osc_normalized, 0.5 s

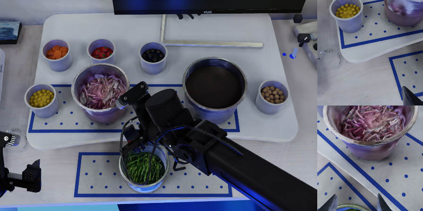R 381 39 111, 50 55 -67, 68 -73 -9, 40. L 289 285 134, 74 -16 -65, -20 -98 1, 87. Camera -2 -2 857, 50 -2 -86, -2 -100 1

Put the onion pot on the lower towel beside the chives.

[0.152, 0.357, 0.154, -0.173, -0.273, 0.333, 0.08, 0.000, 0.000, 0.000, 0.000, 0.000, 0.000, -1.00]
